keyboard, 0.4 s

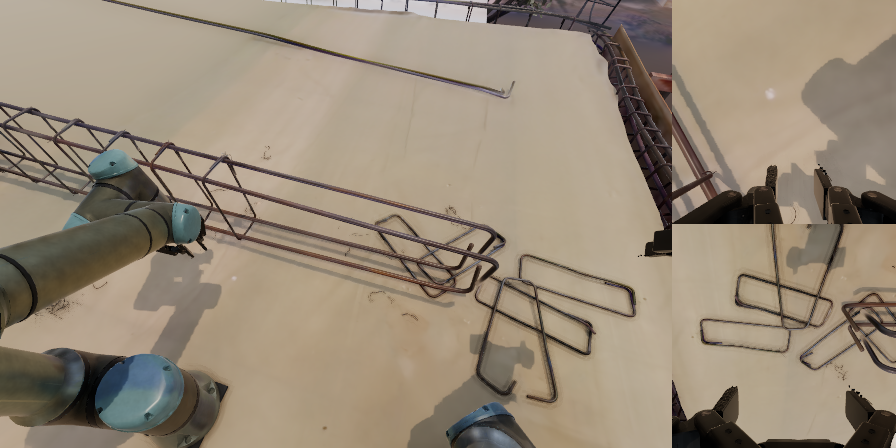R 498 382 239, 12 88 46, -96 -1 27, 87. L -383 712 471, 20 98 0, -76 16 -63, 33. Camera 800, 0 79 62, 100 0 0

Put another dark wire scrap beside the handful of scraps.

L> d77 f6 s93 k9 e9 j5 x1
